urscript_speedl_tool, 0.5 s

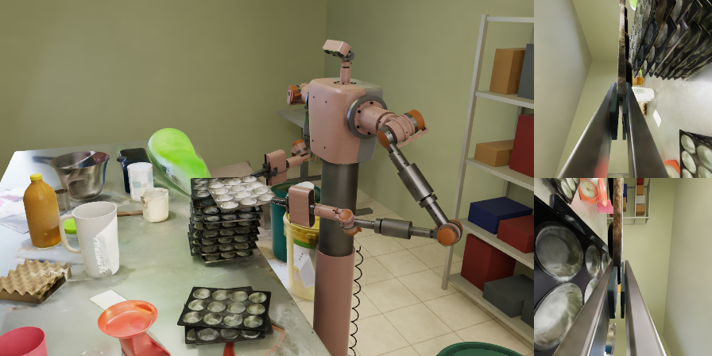R -54 678 1891, -79 7 -61, -7 -100 -3, 3. L 29 682 1622, -83 4 56, 6 100 3, 3. Camera 1035, 0 34 94, 100 0 0

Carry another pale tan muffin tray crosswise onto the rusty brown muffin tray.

speedl(in_tool([-0.239, -0.016, -0.094, -0.15, -0.20, -0.05]), a=5) # right
rq_move(255) # right
speedl(in_tool([0.123, 0.006, 0.237, 0.09, 0.19, 0.14]), a=5) # left
rq_move(255) # left
